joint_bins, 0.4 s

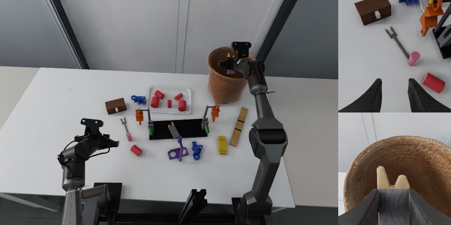R joints 8 117 -120 3 43 -2, 595 -238 304, 81 8 -58, 10 -99 1, 35. L joints 16 42 -34 -22 48 28, 218 300 200, 67 -5 -74, -8 -100 -1, 32. Camera -141 24 937, 56 2 -83, 6 -100 2

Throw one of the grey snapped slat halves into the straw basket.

124 135 126 129 114 127 0 128 128 128 128 128 128 83
